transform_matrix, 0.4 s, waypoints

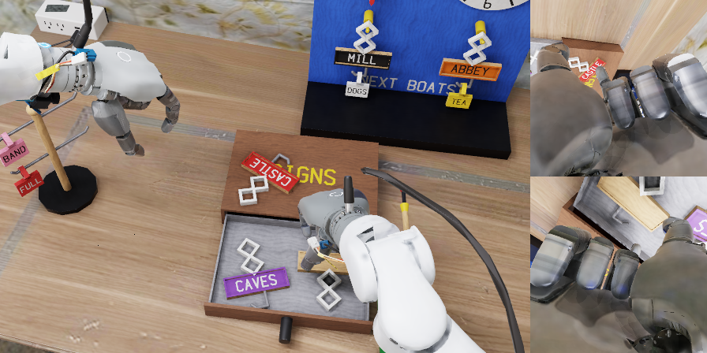R 523 12 59, 0 0 -100, -99 -15 0, 42, tips -47 -135 235, -43 -187 235, -15 -140 134, 6 -140 130, 26 -146 123. L 568 262 210, 2 1 -100, 91 -42 1, 43, tips -45 145 226, -44 198 227, -16 156 126, 5 157 121, 24 162 112. Camera 36 -18 883, 59 12 -80, 20 -98 0
right matrix: 0.152 -0.988 0.003 0.523 -0.988 -0.152 0.002 0.012 -0.002 -0.003 -1.000 0.059; gripper: 0.042; thumb: -0.047 -0.135 0.235; index: -0.043 -0.187 0.235; middle: -0.015 -0.140 0.134; ring: 0.006 -0.140 0.130; little: 0.026 -0.146 0.123
left matrix: 0.421 0.907 0.017 0.568 0.907 -0.421 0.007 0.262 0.013 0.013 -1.000 0.210; gripper: 0.043; thumb: -0.045 0.145 0.226; index: -0.044 0.198 0.227; middle: -0.016 0.156 0.126; ring: 0.005 0.157 0.121; little: 0.024 0.162 0.112

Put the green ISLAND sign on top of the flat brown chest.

right matrix: 0.132 -0.991 0.002 0.525 -0.991 -0.132 0.002 0.008 -0.002 -0.003 -1.000 0.019; gripper: 0.045; index: -0.043 -0.186 0.235
left matrix: 0.421 0.907 0.016 0.568 0.907 -0.421 0.006 0.262 0.012 0.013 -1.000 0.210; gripper: 0.045
